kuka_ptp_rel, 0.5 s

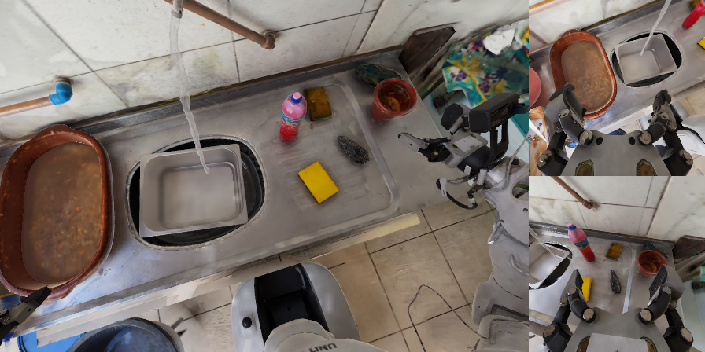R joints -82 -43 121 -130 -27 2 63, 459 -357 384, 93 24 -29, 24 -97 -1, 120. L joints 113 -29 -160 -116 -7 -18 -79, 361 450 409, 75 -30 -59, -38 -92 -1, 120. Camera 310 31 819, 27 -7 -96, -27 -96 0

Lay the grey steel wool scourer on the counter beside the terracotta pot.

R: PTP_REL {A1 2.06, A2 8.03, A3 -9.47, A4 8.46, A5 3.42, A6 -4.94, A7 5.38}
R: GRIP(79.7)
